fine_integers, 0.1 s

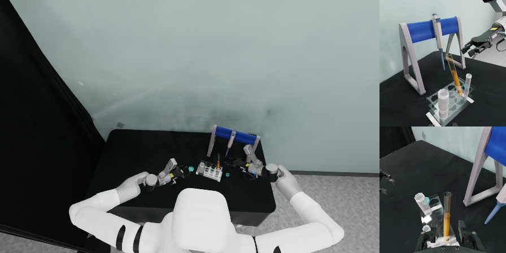R 484 -183 188, 44 79 -43, 81 -56 -20, 37. L 419 72 150, 56 -73 -38, -79 -61 0, 33. Camera -94 24 1215, 63 4 -78, 9 -100 1
48381,-18295,18810,-20278,-9020,-11223,3725,41851,7161,15015,20319,-10009,13611,3286

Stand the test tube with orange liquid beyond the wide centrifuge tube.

48505,-18271,19138,-20267,-9016,-11294,3782,41940,7317,15019,20339,-10026,13629,3328
